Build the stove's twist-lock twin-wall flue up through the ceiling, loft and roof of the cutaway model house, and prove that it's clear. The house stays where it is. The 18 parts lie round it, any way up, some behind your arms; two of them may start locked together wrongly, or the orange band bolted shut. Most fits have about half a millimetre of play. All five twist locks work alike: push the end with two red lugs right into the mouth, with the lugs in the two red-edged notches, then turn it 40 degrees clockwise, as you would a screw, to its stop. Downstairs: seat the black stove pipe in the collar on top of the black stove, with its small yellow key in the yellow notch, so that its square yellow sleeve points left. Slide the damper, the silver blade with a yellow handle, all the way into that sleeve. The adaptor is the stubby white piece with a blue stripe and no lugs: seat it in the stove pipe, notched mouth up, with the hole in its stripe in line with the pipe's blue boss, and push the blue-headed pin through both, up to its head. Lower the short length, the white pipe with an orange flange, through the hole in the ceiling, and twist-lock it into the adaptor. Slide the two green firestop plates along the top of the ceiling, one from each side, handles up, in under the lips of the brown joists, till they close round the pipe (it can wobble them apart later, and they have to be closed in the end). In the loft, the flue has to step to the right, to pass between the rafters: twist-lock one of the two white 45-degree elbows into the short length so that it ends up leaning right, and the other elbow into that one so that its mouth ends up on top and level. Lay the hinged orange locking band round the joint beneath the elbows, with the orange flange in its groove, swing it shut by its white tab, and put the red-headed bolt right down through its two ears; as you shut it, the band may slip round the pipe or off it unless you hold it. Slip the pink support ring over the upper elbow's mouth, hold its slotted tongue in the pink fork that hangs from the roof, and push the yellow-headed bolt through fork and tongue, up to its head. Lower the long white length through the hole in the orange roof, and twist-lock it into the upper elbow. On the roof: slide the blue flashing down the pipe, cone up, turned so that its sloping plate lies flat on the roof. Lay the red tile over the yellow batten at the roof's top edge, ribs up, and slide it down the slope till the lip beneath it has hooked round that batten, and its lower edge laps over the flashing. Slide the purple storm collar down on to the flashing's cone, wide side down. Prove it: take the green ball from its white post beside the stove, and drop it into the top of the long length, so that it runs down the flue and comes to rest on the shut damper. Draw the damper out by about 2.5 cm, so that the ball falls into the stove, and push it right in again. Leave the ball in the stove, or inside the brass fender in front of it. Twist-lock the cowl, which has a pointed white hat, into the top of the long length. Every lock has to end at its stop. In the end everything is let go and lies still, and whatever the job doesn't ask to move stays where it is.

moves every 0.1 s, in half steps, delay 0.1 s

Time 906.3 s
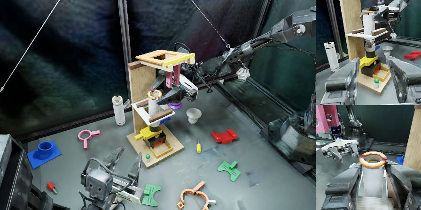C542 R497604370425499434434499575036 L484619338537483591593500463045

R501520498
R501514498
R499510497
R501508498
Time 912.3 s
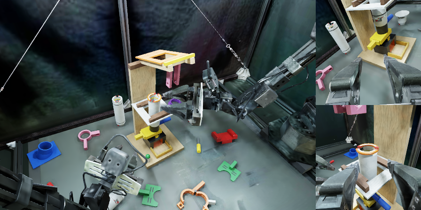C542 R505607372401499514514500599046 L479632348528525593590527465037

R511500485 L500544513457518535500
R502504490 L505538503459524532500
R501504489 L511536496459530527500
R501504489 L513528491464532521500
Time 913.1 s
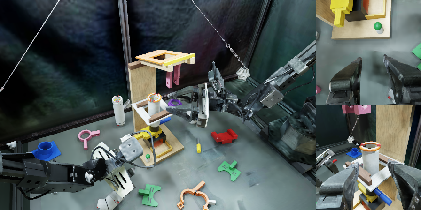C542 R507607371401499513513500599046 L480647344538572558557531424037

L517502486479532502500
L516496485483530499500
L517492486486530498500
L517492486486532496500
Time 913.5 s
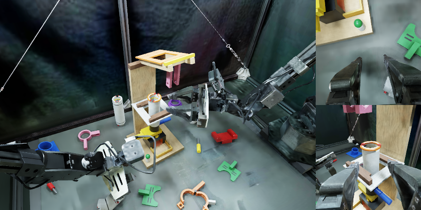C542 R507607371401499513513500599046 L482650339546579540540522411037

L516492485486532496500
L515490487486528492500
L516490485486530492500
L514490484487530490500
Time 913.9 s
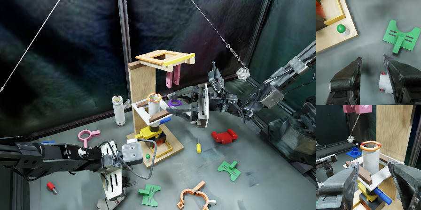C542 R507607371401499513513500599046 L484649335553581523521514403037

L515492483487530490500
L513490482488530488500
L512488483487528485500
L511486485486528483500
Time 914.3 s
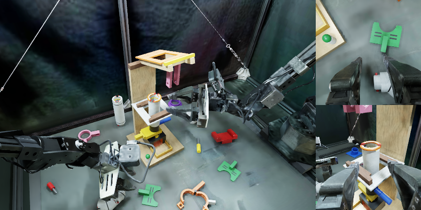C542 R507607370401499513513500599046 L485649330561579506502506400037

L509486484487528481500
L509484484488528479500
L508482486490526478500
L507484494492516483500
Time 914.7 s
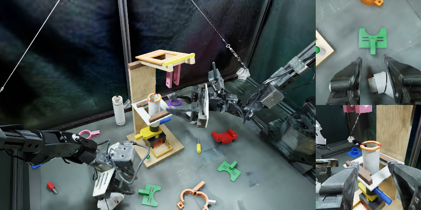C542 R507607370401499513513500599046 L486647326568573489485500401037

L505490503495506491500
L506492507
L505492509
L505494509
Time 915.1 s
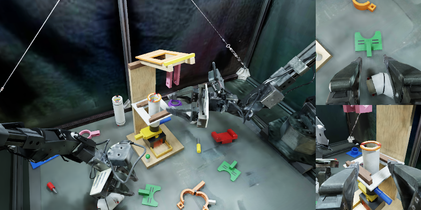C542 R507607370401499513513500599046 L486647325569571486482498402037

L505494509
L504496506
L503496503
L501496503
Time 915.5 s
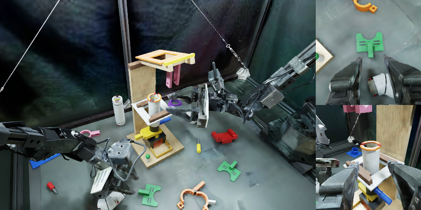C542 R507607370401499513513500599046 L486646326570570486482498402037

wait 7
L514512498
L524524496
L528528493502500501500
L527526490
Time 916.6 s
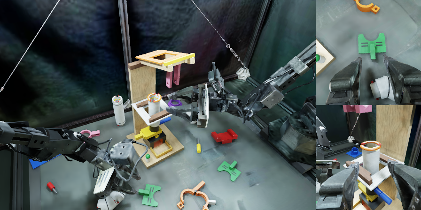C542 R507607370401499513513500599046 L489649327570570487482499402037

L523522493
L519520493
L516514494
L514514493
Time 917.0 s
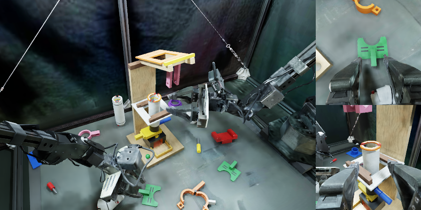C542 R507607370401500513513500599046 L492652326570570487483499401037

L514514493
L514514493
L514512493
L510508493
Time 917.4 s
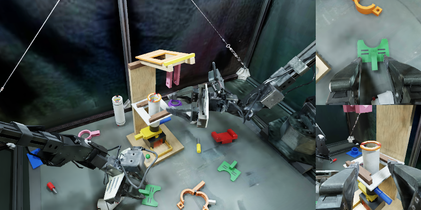C542 R507607370401500513513500599046 L494654326570570487483499401037

L507504494
L504504495
L503504495
L503502495
L501504494
L501502494
